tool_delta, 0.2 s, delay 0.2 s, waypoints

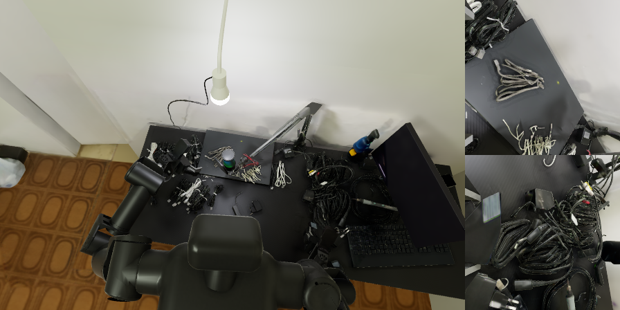R 373 1154 164, 30 71 64, 90 1 -43, 66. L -147 1105 474, 54 71 45, 64 0 -77, 107. Camera 1261, 2 91 41, 100 -2 0

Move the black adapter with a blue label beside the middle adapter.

R501491502499501501459 L500500500499500500499
